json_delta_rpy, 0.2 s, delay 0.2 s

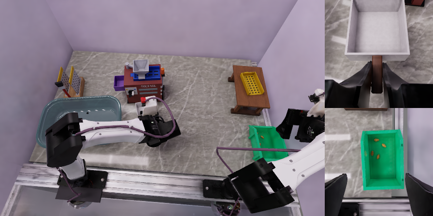R 191 -480 245, 70 0 -71, 0 -100 -1, 85. L 248 48 107, 80 26 -54, 29 -96 -4, 14. Camera -104 -37 849, 49 3 -87, 7 -100 1

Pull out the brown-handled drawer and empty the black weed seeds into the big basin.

{"right": {"grip": 1.00}, "left": {"position": {"x": 3.0, "y": -0.6, "z": -4.9}, "rotation": {"roll": 0.0, "pitch": 0.0, "yaw": 0.1}, "grip": 0.00}}
